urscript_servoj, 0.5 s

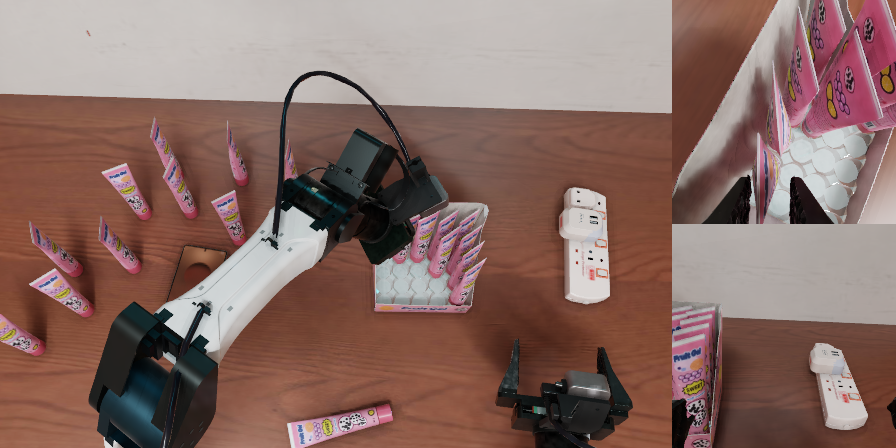R joints 4 1 1 -4 10 -7, 242 -267 196, 99 -12 -6, -11 -98 15, 96. L joints -34 123 105 -38 20 25, 434 -86 146, 26 -56 -79, -90 -44 2, 17. Camera 75 -4 878, 44 2 -90, 4 -100 0
servoj([0.0730, 0.0169, 0.0257, -0.0702, 0.1807, -0.1276]) # right
rq_move(0) # right
servoj([-0.5859, 2.1481, 1.8374, -0.6715, 0.3423, 0.4437]) # left
rq_move(210) # left

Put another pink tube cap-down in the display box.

servoj([-0.5820, 1.9704, 1.8175, -0.7554, 0.1407, 0.1524]) # left
rq_move(164) # left
